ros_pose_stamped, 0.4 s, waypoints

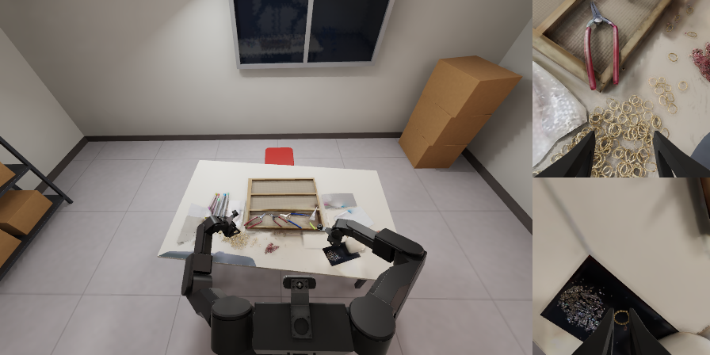R 453 -252 54, 0 5 -100, 88 -48 -3, 12. L 516 282 97, 26 -55 -79, -83 -55 11, 49. Camera -122 73 1216, 68 3 -74, 1 -100 -3
right_pose: {position: {x: 0.4530, y: -0.2523, z: 0.0543}, orientation: {x: -0.860, y: -0.510, z: -0.010, w: 0.022}}
right_gripper: {position: 0.0125}
left_pose: {position: {x: 0.5162, y: 0.2817, z: 0.0970}, orientation: {x: 0.843, y: -0.430, z: 0.256, w: 0.196}}
left_gripper: {position: 0.0493}

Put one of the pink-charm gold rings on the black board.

right_pose: {position: {x: 0.4424, y: -0.3048, z: 0.0379}, orientation: {x: -0.829, y: -0.560, z: -0.009, w: 0.005}}
right_gripper: {position: 0.0075}
left_pose: {position: {x: 0.5161, y: 0.2820, z: 0.0969}, orientation: {x: 0.843, y: -0.431, z: 0.256, w: 0.196}}
left_gripper: {position: 0.0498}
